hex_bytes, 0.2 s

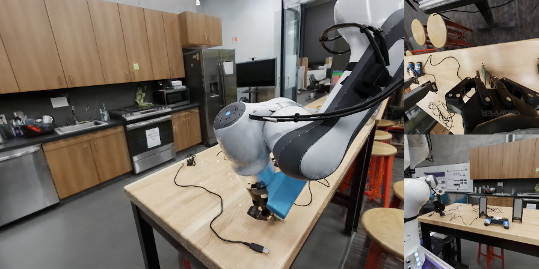R 168 379 452, 38 89 26, -70 46 -55, 25. Camera 399, -2 30 95, 100 8 0

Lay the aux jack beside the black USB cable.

8008008008037F97FABAC
